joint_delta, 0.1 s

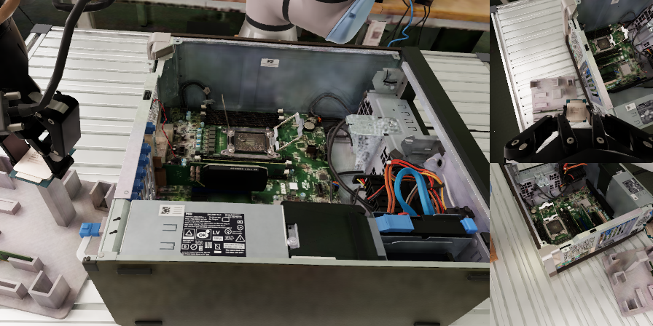R joints 50 -70 83 -97 -91 -22, 544 -289 197, -8 5 -100, 31 95 2, 44. Camera 810 -105 492, -67 7 -73, 2 100 8

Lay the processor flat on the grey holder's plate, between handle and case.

R500511496498495496489
